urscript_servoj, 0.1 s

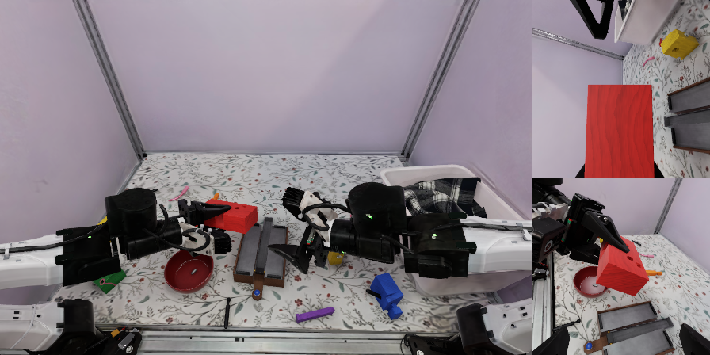R joints 72 71 49 1 8 -8, 144 -18 257, 43 84 -33, 90 -38 19, 93. L joints -57 55 30 10 -3 69, 190 106 234, 55 -80 -24, -40 0 -92, 36. Camera -172 9 649, 77 2 -64, 2 -100 -1
servoj([1.2525, 1.2349, 0.8525, 0.0257, 0.1379, -0.1470]) # right
rq_move(4) # right
servoj([-0.9973, 0.9601, 0.5255, 0.1828, -0.0440, 1.2056]) # left
rq_move(158) # left

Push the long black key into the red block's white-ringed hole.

servoj([1.2780, 1.2088, 0.8303, 0.1518, 0.1450, 0.0834]) # right
rq_move(1) # right
servoj([-1.0590, 0.9142, 0.5259, 0.3000, -0.0719, 1.3194]) # left
rq_move(255) # left
